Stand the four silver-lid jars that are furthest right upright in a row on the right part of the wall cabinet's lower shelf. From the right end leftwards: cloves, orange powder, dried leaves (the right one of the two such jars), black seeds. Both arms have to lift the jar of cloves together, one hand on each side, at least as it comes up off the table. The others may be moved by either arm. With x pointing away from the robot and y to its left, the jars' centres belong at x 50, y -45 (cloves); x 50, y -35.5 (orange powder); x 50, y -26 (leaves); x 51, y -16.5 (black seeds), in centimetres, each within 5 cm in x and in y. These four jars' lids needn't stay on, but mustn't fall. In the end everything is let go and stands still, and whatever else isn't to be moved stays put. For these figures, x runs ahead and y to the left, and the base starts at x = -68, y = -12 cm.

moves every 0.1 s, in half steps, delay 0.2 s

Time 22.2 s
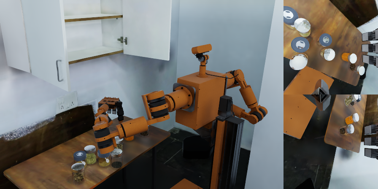C520 R587713751492598483530486406114e705707684 L456707681508597478439523576121e449658548 E500517

B518493490
B518492490
B518492490
B518492490
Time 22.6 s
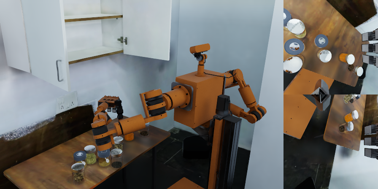C520 R587713756492598483528486405114e704707687 L455707688508597477440523577121e446658555 E500517

B518492490
B518492490
B518492490
B518492490
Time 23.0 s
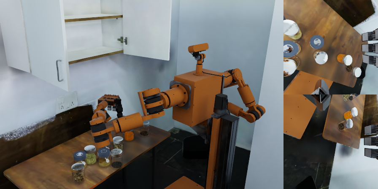C520 R587713760492598483527486405114e703707689 L454707694508597477441523578121e443658561 E500517

B518492489
B518493490
B518493490
B518493489
